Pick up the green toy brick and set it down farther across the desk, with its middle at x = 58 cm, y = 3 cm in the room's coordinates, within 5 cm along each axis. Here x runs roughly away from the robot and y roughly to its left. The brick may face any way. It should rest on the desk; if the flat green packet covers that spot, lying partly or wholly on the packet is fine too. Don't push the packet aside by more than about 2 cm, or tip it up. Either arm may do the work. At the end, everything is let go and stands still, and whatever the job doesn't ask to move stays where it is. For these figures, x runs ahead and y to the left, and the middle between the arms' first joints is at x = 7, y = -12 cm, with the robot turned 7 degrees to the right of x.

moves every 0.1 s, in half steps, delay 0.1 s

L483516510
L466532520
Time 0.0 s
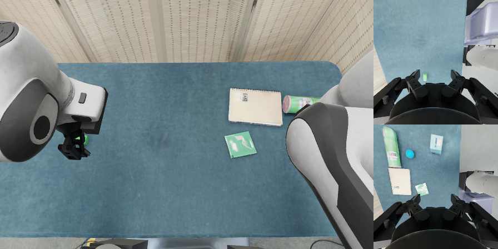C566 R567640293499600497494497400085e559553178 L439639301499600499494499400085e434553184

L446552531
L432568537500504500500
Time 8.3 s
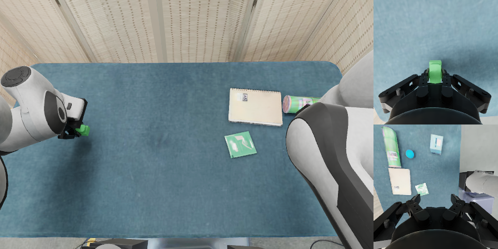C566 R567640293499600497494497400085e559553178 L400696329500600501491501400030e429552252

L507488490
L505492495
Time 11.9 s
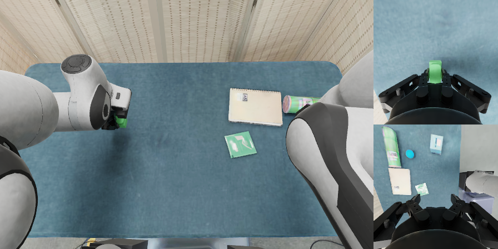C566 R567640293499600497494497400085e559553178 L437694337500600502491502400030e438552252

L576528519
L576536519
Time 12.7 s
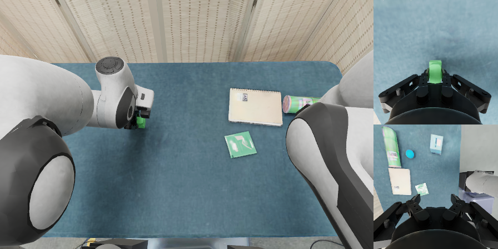C566 R567640293499600497494497400085e559553178 L450703340499600499490499400030e444557261

L514524508
L514520508
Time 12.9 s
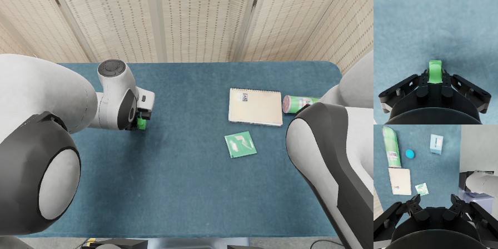C566 R567640293499600497494497400085e559553178 L451705340499600499490499400030e444558262

L512518508
L513520506
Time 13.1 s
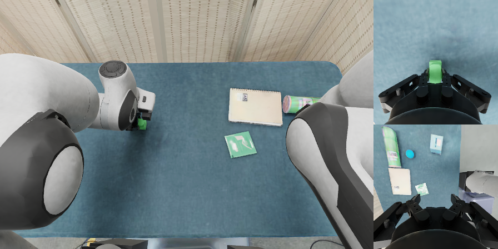C566 R567640293499600497494497400085e559553178 L451707340499600499490499401030e444559264

L513520506
L513522506
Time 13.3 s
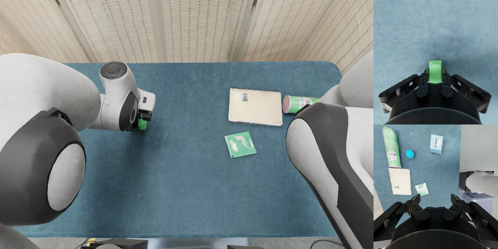C566 R567640293499600497494497400085e559553178 L451708340498600499490499401030e445560265

L513516506
L513510506
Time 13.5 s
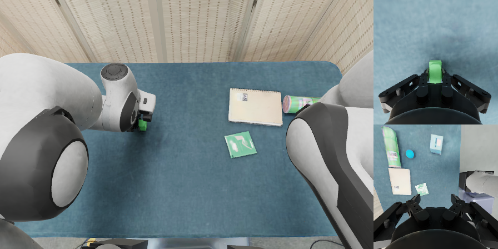C566 R567640293499600497494497400085e559553178 L451709340498600499490499401030e445560265

L513504506
L511504505
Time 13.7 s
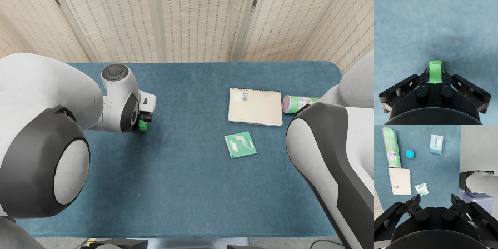C566 R567640293499600497494497400085e559553178 L451710340498600499490499401030e445561266

L510504503
L506502502
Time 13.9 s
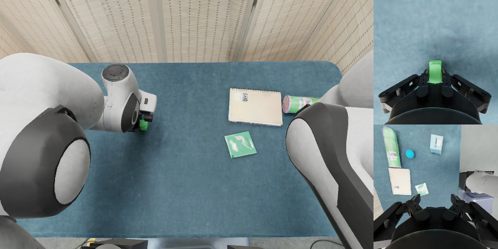C566 R567640293499600497494497400085e559553178 L452710341499600500490500400030e445561266

hold
hold
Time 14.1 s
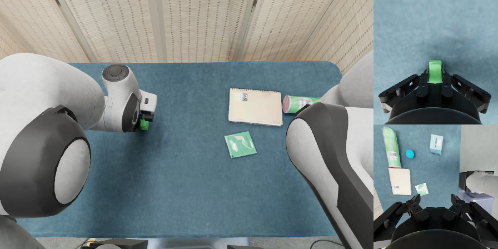C566 R567640293499600497494497400085e559553178 L452710341499600500491500400030e445561266

hold
hold
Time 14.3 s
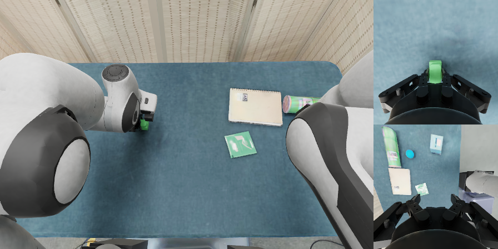C566 R567640293499600497494497400085e559553178 L452710341500600500492500400030e445561266

L500502500500502500525
L500502500500502500525
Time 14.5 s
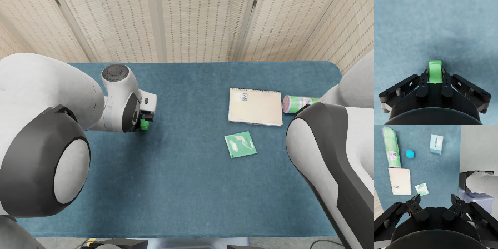C566 R567640293499600497494497400085e559553178 L452710341500600500492500400030e445561266

L501502498500502500525
L500500500500502500517
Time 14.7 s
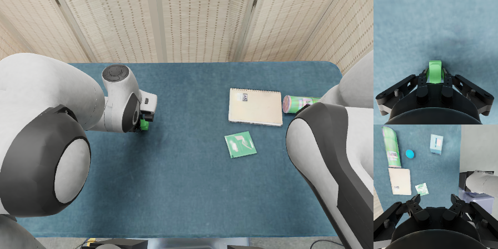C566 R567640293499600497494497400085e559553178 L452710341500600500491500400042e445561266

L498496501500502500508
L498494501
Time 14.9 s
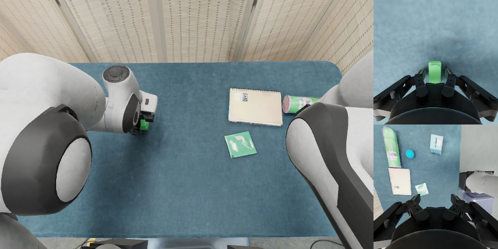C566 R567640293499600497494497400085e559553178 L452711341500600500491500400055e445561267

L498494501
L498496499
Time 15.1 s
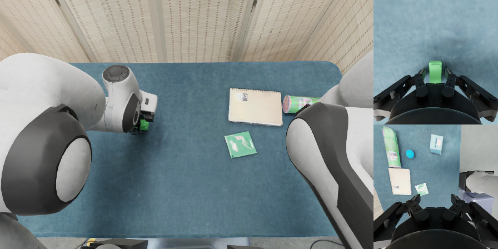C566 R567640293499600497494497400085e559553178 L452711341500600500491500400055e445561267

L499496498
L499496498
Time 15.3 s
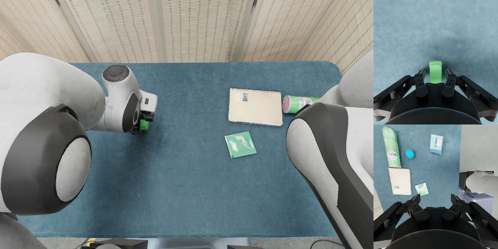C566 R567640293499600497494497400085e559553178 L452711341500600500491500400055e445561267

L499496498
L499496498
L499478498500500500530
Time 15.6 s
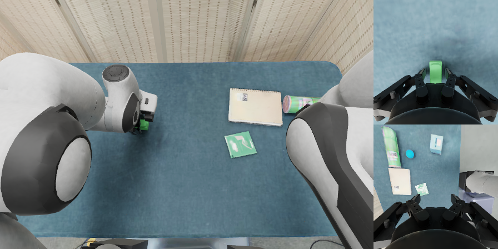C566 R567640293499600497494497400085e559553178 L452711341500600500490500400055e445561267

L499460498500500500530
L499428496500500500527
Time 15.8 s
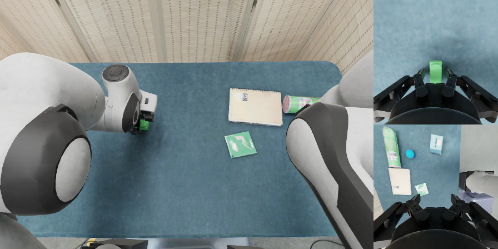C566 R567640293499600497494497400085e559553178 L452710341500600501490501400063e445561266

L498404493498500499518
L497390489498500499509
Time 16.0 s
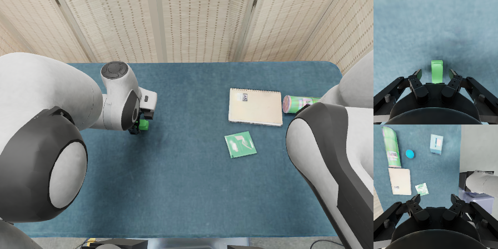C566 R567640293499600497494497400085e559553178 L453706342500600501490501400080e444559264

L494384486
L492418483
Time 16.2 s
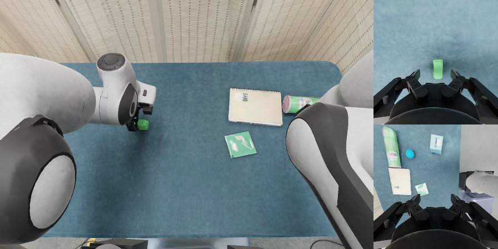C566 R567640293499600497494497400085e559553178 L453698343501600501491501400085e443556259

L491452481
L489482478
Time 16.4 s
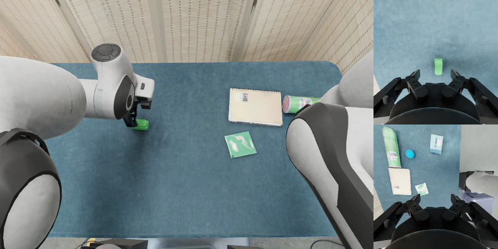C566 R567640293499600497494497400085e559553178 L454691344502600502491502400085e442554254

L489500478496500505500
L489504478496500505500
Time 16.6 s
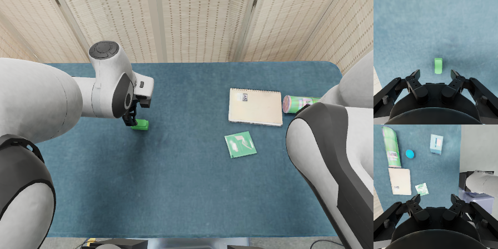C566 R567640293499600497494497400085e559553178 L453690343502600502491502400085e442553253

L492500485
L496496491
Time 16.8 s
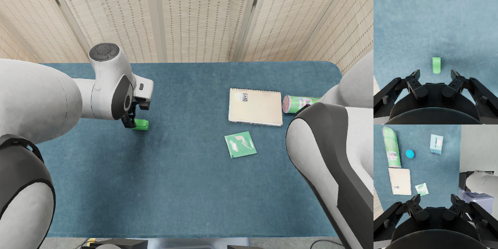C566 R567640293499600497494497400085e559553178 L452691341501600501490501401085e442553253

L501492496
L504492499
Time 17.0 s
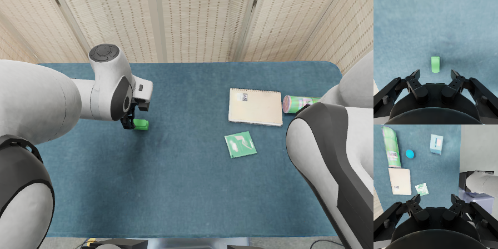C566 R567640293499600497494497400085e559553178 L452691341500600500490500400085e442553253

L504494501
hold
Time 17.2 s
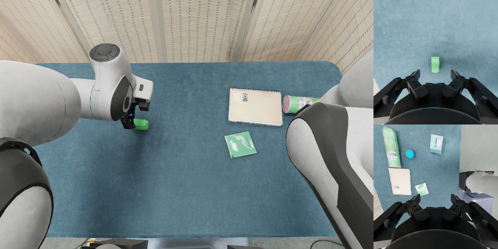C566 R567640293499600497494497400085e559553178 L452690341500600500491500400085e442552252

hold
hold
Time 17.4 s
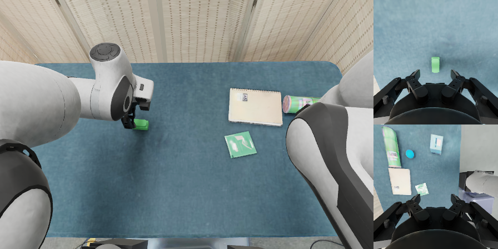C566 R567640293499600497494497400085e559553178 L452690341500600501491501400085e442552252

hold
hold
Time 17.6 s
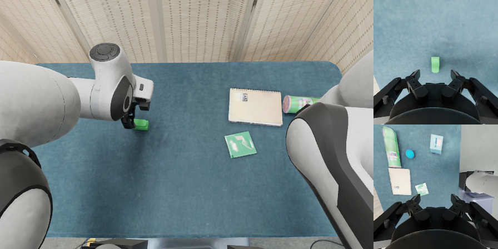C566 R567640293499600497494497400085e559553178 L452690341500600501491501400085e442552252

hold
hold
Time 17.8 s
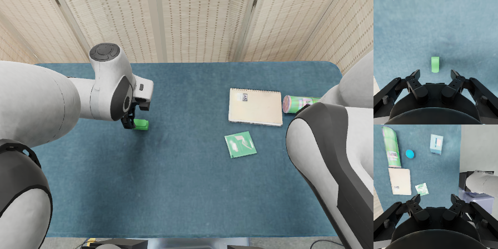C566 R567640293499600497494497400085e559553178 L452690341500600501491501400085e442552252

hold
hold
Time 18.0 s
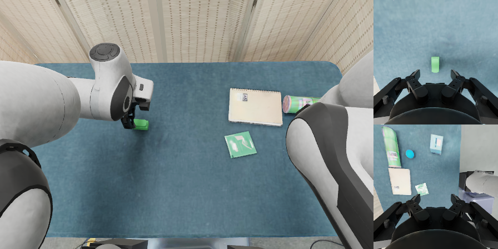C566 R567640293499600497494497400085e559553178 L452690341500600501491501400085e442552252

hold
hold
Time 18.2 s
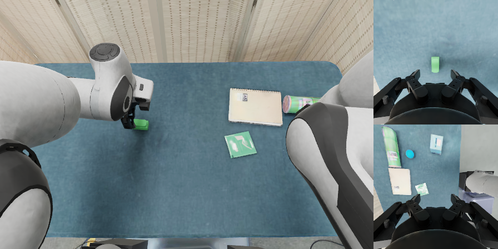C566 R567640293499600497494497400085e559553178 L452690341500600501491501400085e442552252

hold
hold
